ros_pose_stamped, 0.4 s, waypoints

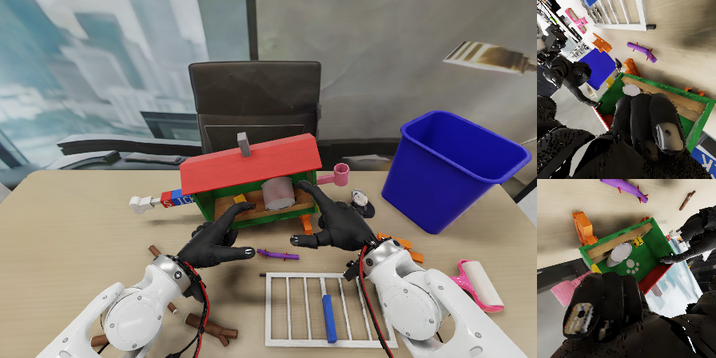R 475 -74 160, 15 90 -41, -98 10 -15, 96, tips -78 -84 200, -68 -215 197, -21 -125 110, -6 -125 109, 8 -117 98. L 440 35 134, 5 -98 -18, 99 7 -13, 94, tips -72 79 200, -53 216 201, -19 123 108, -9 124 94, 8 116 92. Camera 166 -8 612, 69 1 -72, 1 -100 0
right_pose: {position: {x: 0.4747, y: -0.0743, z: 0.1598}, orientation: {x: -0.592, y: 0.595, z: 0.315, w: 0.443}}
right_gripper: {position: 0.0960}
right_thumb: {thumb_x: -0.0776, thumb_y: -0.0842, thumb_z: 0.1999}
right_index: {index_x: -0.0676, index_y: -0.2152, index_z: 0.1972}
right_middle: {middle_x: -0.0209, middle_y: -0.1249, middle_z: 0.1105}
right_ring: {ring_x: -0.0058, ring_y: -0.1251, ring_z: 0.1094}
right_little: {little_x: 0.0080, little_y: -0.1174, little_z: 0.0982}
left_pose: {position: {x: 0.4396, y: 0.0354, z: 0.1335}, orientation: {x: 0.492, y: 0.589, z: -0.471, w: 0.435}}
left_gripper: {position: 0.0940}
left_thumb: {thumb_x: -0.0717, thumb_y: 0.0785, thumb_z: 0.1998}
left_index: {index_x: -0.0527, index_y: 0.2159, index_z: 0.2010}
left_middle: {middle_x: -0.0193, middle_y: 0.1230, middle_z: 0.1080}
left_ring: {ring_x: -0.0091, ring_y: 0.1242, ring_z: 0.0936}
left_little: {little_x: 0.0076, little_y: 0.1156, little_z: 0.0924}

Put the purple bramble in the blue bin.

right_pose: {position: {x: 0.4741, y: -0.0485, z: 0.1314}, orientation: {x: -0.622, y: 0.622, z: 0.296, w: 0.373}}
